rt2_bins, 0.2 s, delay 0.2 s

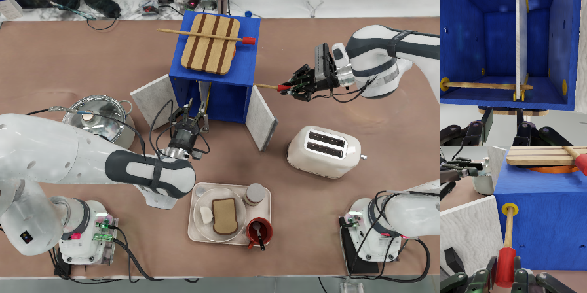R 411 -202 258, 10 79 -61, 99 -13 -1, 22. L 346 102 276, 96 -29 0, 29 96 0, 30. Camera -89 23 1036, 35 0 -94, -1 -100 0

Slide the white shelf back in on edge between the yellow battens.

0 129 137 128 128 128 128 255 128 128 128 128 128 128 166
